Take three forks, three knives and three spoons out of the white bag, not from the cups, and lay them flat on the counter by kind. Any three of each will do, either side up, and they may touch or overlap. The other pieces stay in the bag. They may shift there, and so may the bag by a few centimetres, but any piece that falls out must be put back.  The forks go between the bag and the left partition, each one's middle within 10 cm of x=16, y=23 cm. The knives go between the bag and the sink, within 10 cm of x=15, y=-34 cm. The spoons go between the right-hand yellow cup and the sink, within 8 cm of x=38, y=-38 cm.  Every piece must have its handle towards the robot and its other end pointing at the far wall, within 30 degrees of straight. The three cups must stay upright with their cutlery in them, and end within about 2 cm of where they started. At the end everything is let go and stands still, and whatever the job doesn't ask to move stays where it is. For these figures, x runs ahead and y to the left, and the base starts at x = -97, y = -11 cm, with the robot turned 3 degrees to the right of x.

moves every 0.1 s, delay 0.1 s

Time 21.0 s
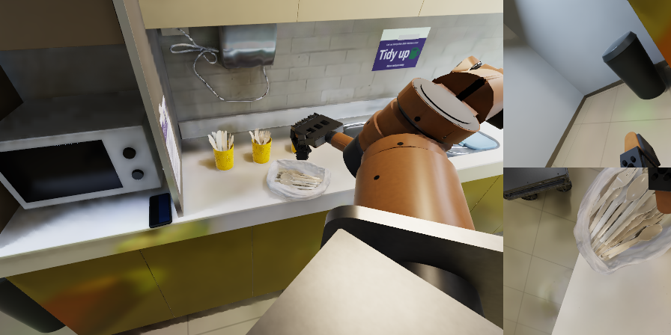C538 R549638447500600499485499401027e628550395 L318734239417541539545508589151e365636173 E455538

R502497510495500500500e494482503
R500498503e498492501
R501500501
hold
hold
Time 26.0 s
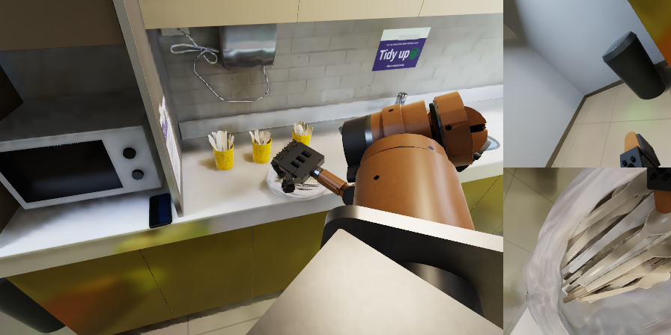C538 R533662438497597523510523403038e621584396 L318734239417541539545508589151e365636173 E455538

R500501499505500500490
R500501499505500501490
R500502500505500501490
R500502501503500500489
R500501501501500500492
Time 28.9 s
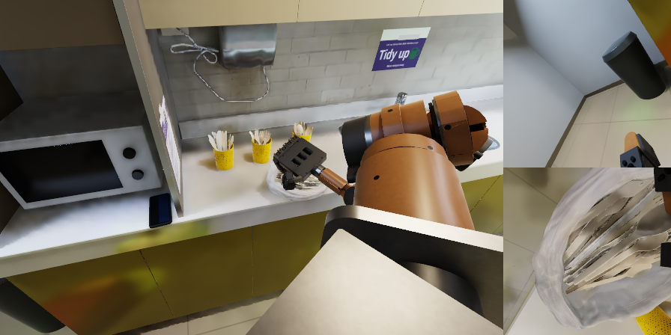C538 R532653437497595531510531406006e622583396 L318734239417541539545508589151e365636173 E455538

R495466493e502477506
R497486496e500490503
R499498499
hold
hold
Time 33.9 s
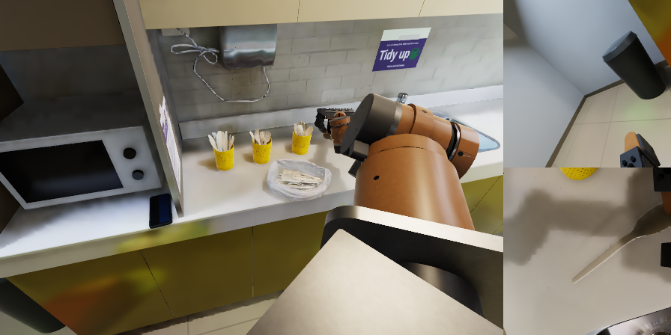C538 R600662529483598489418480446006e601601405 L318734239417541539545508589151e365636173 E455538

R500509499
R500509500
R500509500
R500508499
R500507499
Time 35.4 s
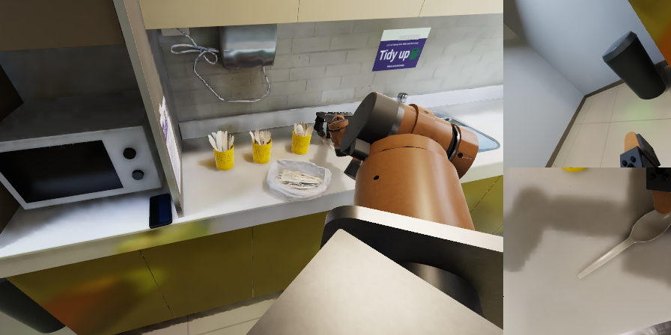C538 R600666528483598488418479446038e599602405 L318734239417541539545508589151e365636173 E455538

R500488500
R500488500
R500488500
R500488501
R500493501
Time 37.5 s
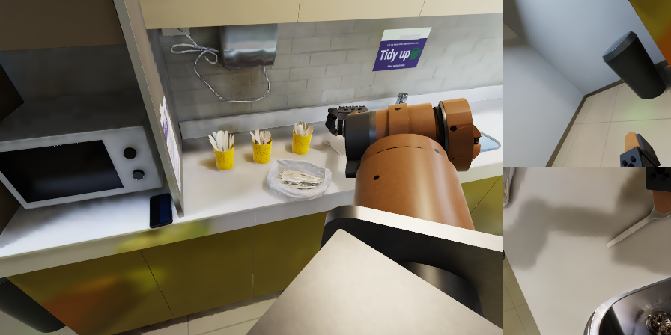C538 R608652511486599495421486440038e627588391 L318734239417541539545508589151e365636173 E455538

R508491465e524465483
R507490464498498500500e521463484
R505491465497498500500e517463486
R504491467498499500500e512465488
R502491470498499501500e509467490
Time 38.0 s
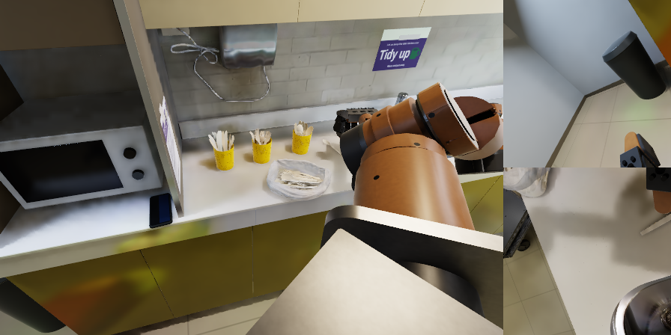C538 R611647493486599492423484438038e638570383 L318734239417541538545508589151e365636173 E455538

R502492474497499500500e506470492
R502493479e504476494
R501495484499500501500e502483496
R500497490e501490497
R501499496e500496500
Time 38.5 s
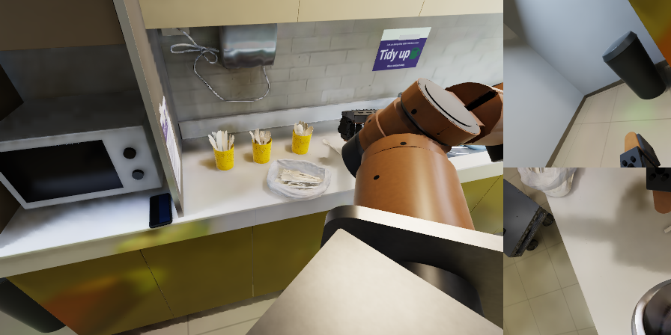C538 R611643482484598489424481438038e641557379 L318734239417541538545508589151e365636173 E455538

hold
hold
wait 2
R491503497499498499500e499502502
R469510488497492499500e500511500
R441516477495484500500e502524496
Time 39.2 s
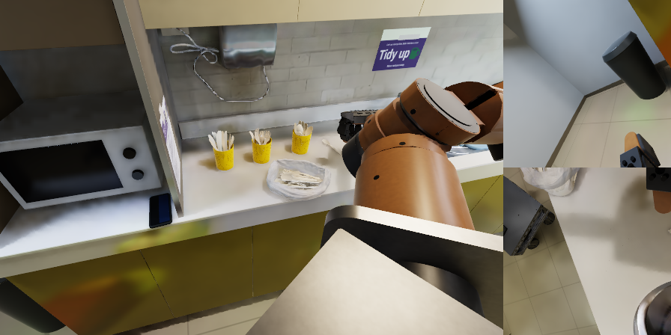C538 R608644480486598487426481436038e641558379 L318734239417541538545508589151e365636173 E455538

R419516468496477500500e501535493
R404507464500472500500e499542493
R399495462503471500500e495545494
R404482464507473500500e492544495
R416474469509476502500e490539496
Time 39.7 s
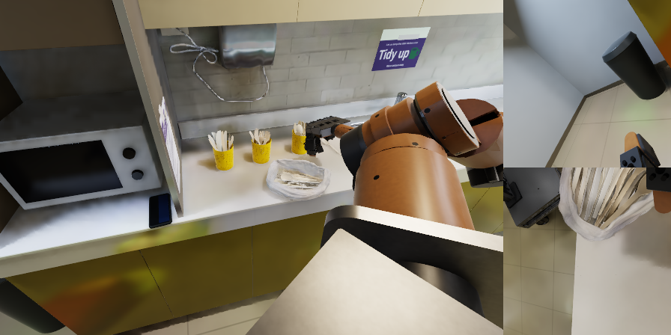C538 R562647462498598483463483409038e640576377 L318734239417541538545508589151e365636173 E455538

R436473476509482502500e491530497
R463481485506490502500e493518498
R486493494502496501500e498507499
R498499499
hold
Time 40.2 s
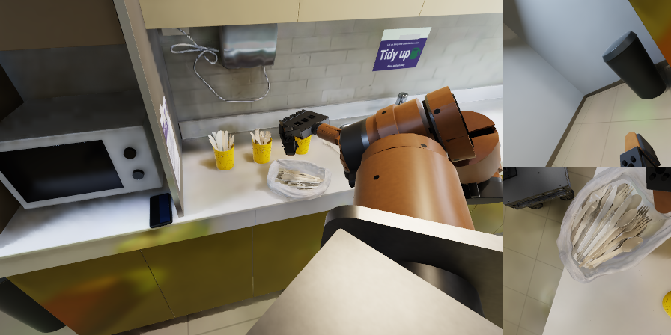C538 R539638454499600493485493401038e636588375 L318734239417541538545508589151e365636173 E455538

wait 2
R500500501501500501500e500502498
R499499502503500501500e500504497
R499500502504500500500e499507495
R498500502506499501500e499509493
R497501502508498501500e499511490
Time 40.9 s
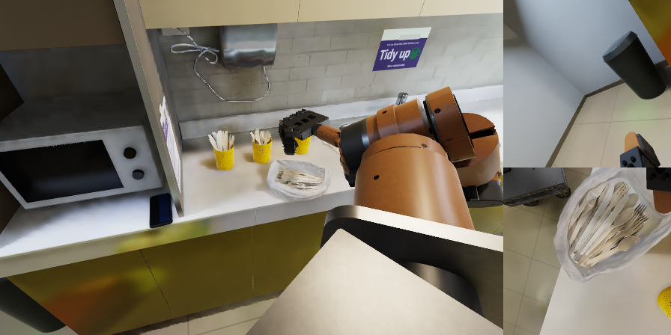C538 R539638454498600498486498401038e636590374 L318734239417541538545508589151e365636173 E455538

R496505501509497500500e498513489
R494507497508497500500e497514488
R494510494508496499500e497515487
R492514491508495499500e497515486
R492518489507494498500e496514487
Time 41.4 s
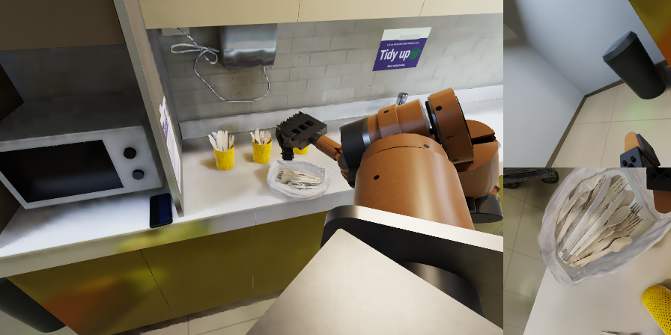C538 R536641453498599514492514401038e635597368 L318734239417541538545508589151e365636173 E455538

R492520486506494497500e496513487
R493520486505495497500e495513488
R492520485503495497500e496511489
R493519486503495497500e496509491
R495515489502496498500e497506493
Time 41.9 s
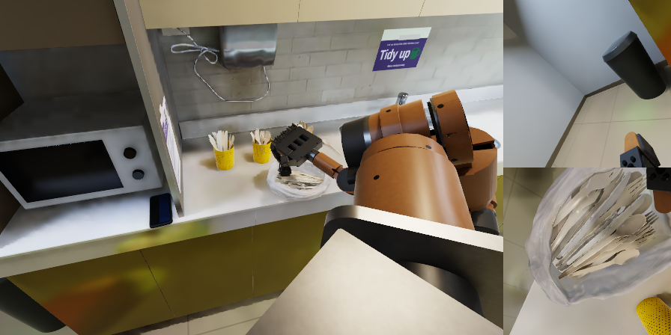C538 R531651446501597523503523403038e633603362 L318734239417541538545508589151e365636173 E455538

R498509494e498504496
R499504497e499501498
R499502499
hold
hold
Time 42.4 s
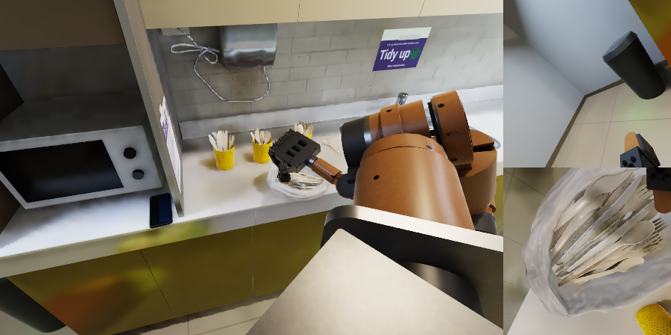C538 R530654444502597524506524403038e632605361 L318734239417541538545508589151e365636173 E455538

hold
R502505498500499500490
R503508498500499500490
R504509498
R503509498
R502506499
R502506499
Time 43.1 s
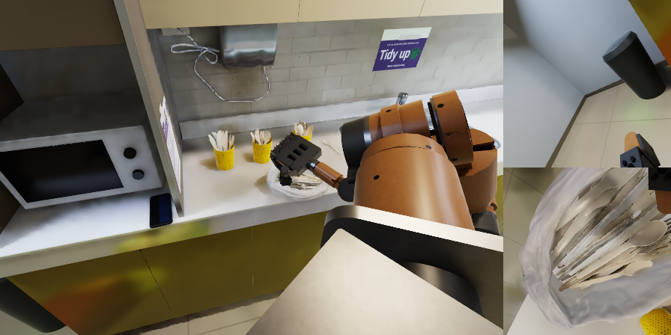C538 R532657443502597524507524403028e632604361 L318734239417541538545508589151e365636173 E455538

R503507498499500500500
R502506498
R502505499
R502505499
R502505499
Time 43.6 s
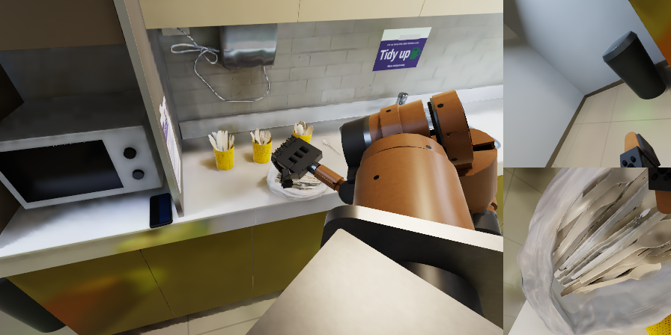C538 R533660442501597524507523403028e632604361 L318734239417541538545508589151e365636173 E455538

R502505499
R501505499
R500504499
R500503500
R500503500
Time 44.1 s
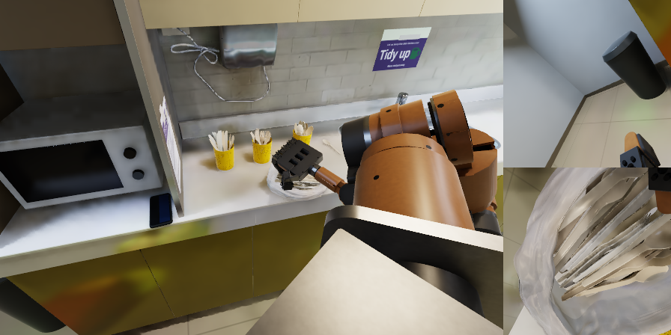C538 R533662442502597524507523403028e632605361 L318734239417541538545508589151e365636173 E455538

R500503500
R500503499
R499503499
R499502500
R500502500
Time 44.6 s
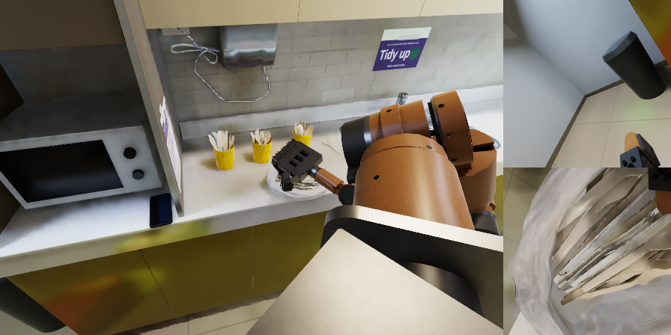C538 R533664442502597524507523403028e632605362 L318734239417541538545508589151e365636173 E455538

R500502500
R500502500
R500502499
R500502499
R500502500500500500489
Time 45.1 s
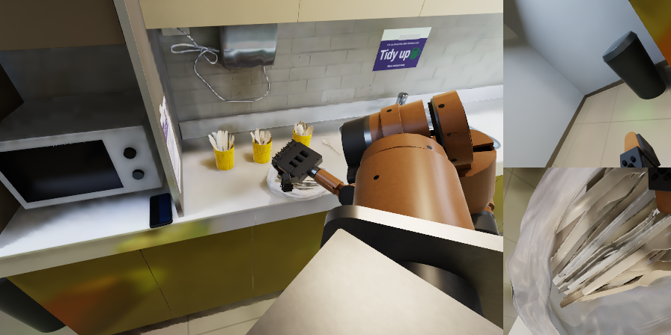C538 R533665442502597524507524403028e631605362 L318734239417541538545508589151e365636173 E455538

R500503501501500500489
R500502500
R500501500500499499491
R500501501500499499491
hold
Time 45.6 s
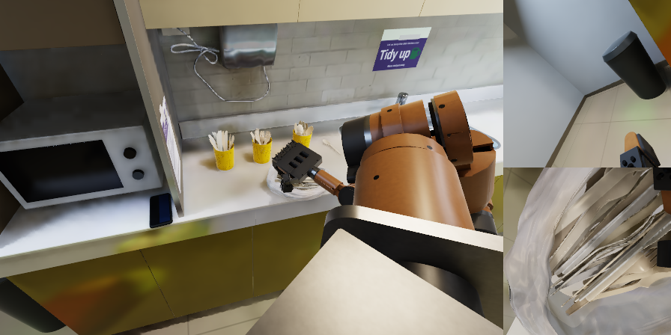C538 R533665443502597524507524403004e631606362 L318734239417541538545508589151e365636173 E455538

hold
hold
hold
hold
hold
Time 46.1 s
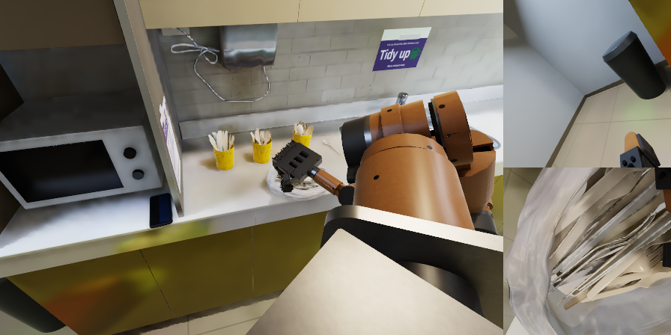C538 R533665443502597525507524403005e631605362 L318734239417541538545508589151e365636173 E455538

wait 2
R500499500
R500498500
R500497500
R500496500
R500493500
R500490500
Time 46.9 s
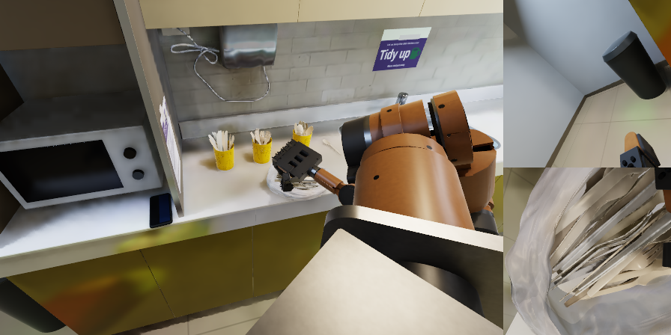C538 R533664443502597525508524403005e632605362 L318734239417541538545508589151e365636173 E455538

R500489500
R500488500
R500493500
hold
hold
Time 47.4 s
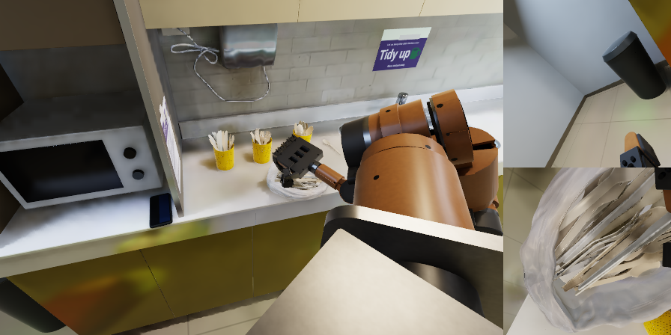C538 R533659443502597525508524403005e633603362 L318734239417541538545508589151e365636173 E455538

hold
hold
R499490499500501500500e501499496
R495468496e505497490
R492452492e507494487
